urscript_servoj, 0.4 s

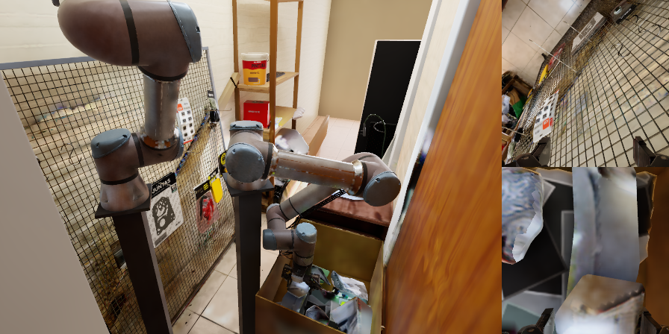R joints -197 -192 -128 50 90 -66, -192 -382 -234, 0 0 -100, 65 76 0, 88. L joints -75 -53 -112 -76 83 14, 372 140 625, 50 0 -87, 0 100 0, 87. Camera -841 14 720, 85 -25 -46, -28 -96 0
servoj([-3.4402, -3.3452, -2.2399, 0.8661, 1.5646, -1.1537]) # right
rq_move(0) # right
servoj([-1.3068, -0.9293, -1.9582, -1.3233, 1.4457, 0.2404]) # left
rq_move(2) # left

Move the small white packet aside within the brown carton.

servoj([-3.4399, -3.3423, -2.2418, 0.8643, 1.5646, -1.1533]) # right
rq_move(116) # right
rq_move(0) # left
